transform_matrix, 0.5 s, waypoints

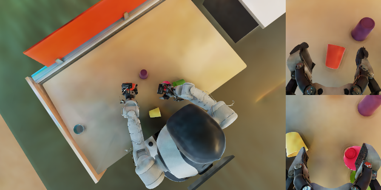R 317 -118 160, 47 47 -75, 66 -75 -5, 102. L 494 47 164, 72 -42 -55, -53 -85 -5, 92. Camera 252 102 1454, 10 -7 -99, -60 -80 0
right matrix: 0.584 0.662 0.470 0.317 0.473 -0.748 0.465 -0.118 0.659 -0.049 -0.750 0.160; gripper: 0.102
left matrix: 0.443 -0.529 0.724 0.494 -0.322 -0.847 -0.423 0.047 0.837 -0.045 -0.546 0.164; gripper: 0.092

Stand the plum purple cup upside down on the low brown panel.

right matrix: 0.427 0.900 0.088 0.205 0.737 -0.403 0.542 -0.027 0.524 -0.166 -0.836 0.109
left matrix: 0.456 -0.766 0.453 0.531 -0.538 -0.643 -0.545 -0.115 0.709 0.004 -0.705 0.112; gripper: 0.091
